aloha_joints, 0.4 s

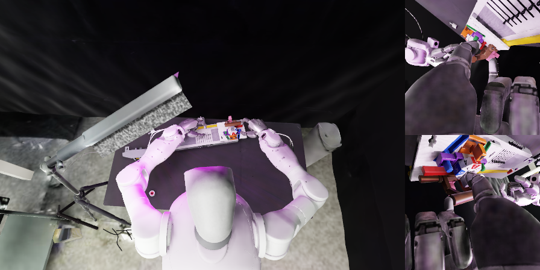R joints 63 -50 16 75 -92 -5 1, 578 -196 116, 25 49 -84, -97 10 -23, 42, tips -48 -70 199, -46 -123 200, -26 -79 97, -5 -80 91, 14 -85 82. L joints 65 -32 14 65 -85 1 8, 555 33 114, -7 -70 -71, 99 -12 2, 31, tips -43 82 193, -43 123 194, -22 83 95, -3 85 90, 15 90 78. Camera 7 29 1301, 40 1 -91, 1 -100 -1
[1.139, -0.557, 0.239, 1.132, -1.477, 0.016, 0.140, 0.33, -0.043, 0.082, 0.193, -0.043, 0.123, 0.194, -0.022, 0.083, 0.095, -0.003, 0.085, 0.090, 0.015, 0.090, 0.078, 1.099, -0.879, 0.287, 1.303, -1.603, -0.088, 0.020, 0.44, -0.048, -0.070, 0.199, -0.046, -0.123, 0.200, -0.026, -0.079, 0.097, -0.005, -0.080, 0.091, 0.014, -0.085, 0.082]

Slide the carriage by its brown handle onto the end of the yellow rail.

[1.139, -0.557, 0.239, 1.132, -1.477, 0.016, 0.140, 0.34, -0.044, 0.082, 0.193, -0.042, 0.122, 0.194, -0.022, 0.083, 0.095, -0.003, 0.085, 0.090, 0.015, 0.090, 0.078, 1.097, -0.861, 0.281, 1.336, -1.611, -0.091, -0.028, 0.47, -0.048, -0.070, 0.199, -0.046, -0.122, 0.200, -0.026, -0.079, 0.097, -0.005, -0.080, 0.091, 0.014, -0.085, 0.082]
